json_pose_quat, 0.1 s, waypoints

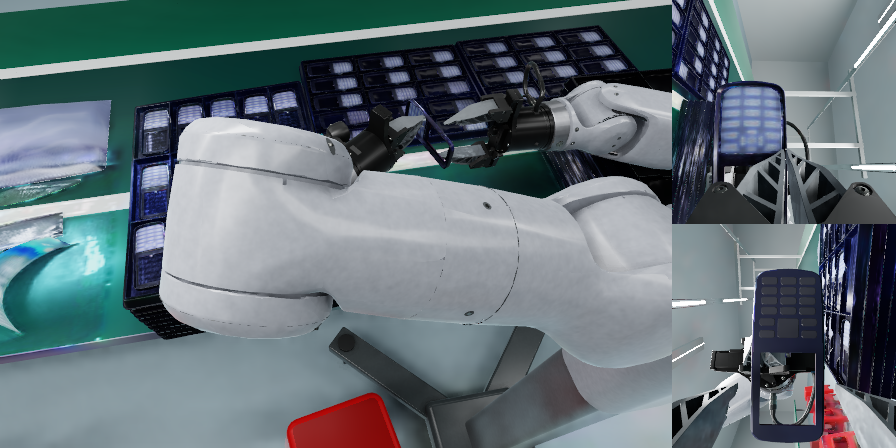R 321 195 274, -2 100 -1, 0 -1 -100, 65. L 338 232 298, 51 -86 -1, 0 -1 100, 1. Camera -125 440 762, 55 -9 -83, -17 -99 -1
{"right": {"position": [0.321, 0.195, 0.274], "rotation": [0.705, -0.709, -0.004, 0.008], "gripper": 0.065}, "left": {"position": [0.338, 0.232, 0.298], "rotation": [0.679, 0.685, 0.187, 0.188], "gripper": 0.001}}

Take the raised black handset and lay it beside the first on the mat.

{"right": {"position": [0.320, 0.195, 0.274], "gripper": 0.066}, "left": {"position": [0.341, 0.224, 0.299], "rotation": [0.680, 0.683, 0.188, 0.188], "gripper": 0.000}}
